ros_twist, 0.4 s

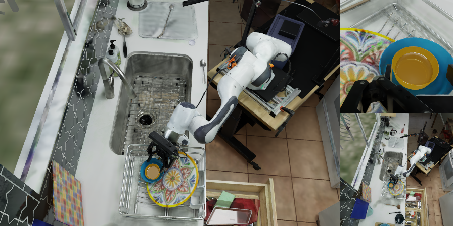R 932 80 101, 73 12 -68, 10 -99 -6, 80. Camera 1239 505 1464, -35 -37 -86, -74 68 1

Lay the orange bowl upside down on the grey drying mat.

twist: {linear: {x: 0.023, y: 0.003, z: -0.021}, angular: {x: 0.00, y: -0.01, z: 0.01}}
gripper: {position: 0.080}
